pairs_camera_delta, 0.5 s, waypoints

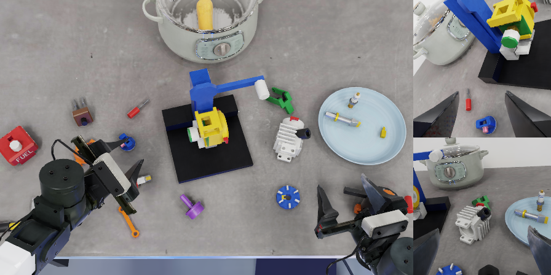R 254 91 778, -27 -77 57, 96 -17 23, 88. L -143 29 785, 47 -52 71, 51 82 26, 47. Camera 878, 0 -41 -91

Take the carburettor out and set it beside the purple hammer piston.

L: position x=+88 y=-19 z=+49 rotation rx=+5.2 ry=-5.9 rz=+19.7 grip=-1
